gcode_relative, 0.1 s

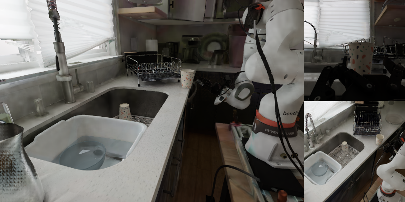R 283 -422 63, 90 -4 43, -5 -100 1, 84. Camera 296 625 305, 25 -90 -37, -96 -26 0

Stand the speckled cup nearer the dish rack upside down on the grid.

G91 G1 X0.0 Y0.0 Z0.0 A0.0 B0.0 C0.0 S83.2
